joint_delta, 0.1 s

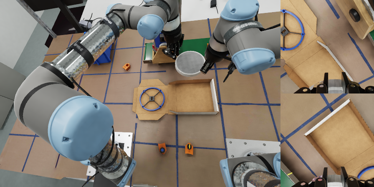R joints 103 -101 112 -107 -87 138, 390 -136 255, 7 10 -99, -83 56 0, 24. L joints -113 -105 -86 -81 83 281, 480 -1 257, -8 -10 -99, 84 -55 -1, 25. Camera -2 2 859, 40 24 -89, 9 -97 -22

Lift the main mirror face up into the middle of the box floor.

R498490532475505506500 L490499474528496503499
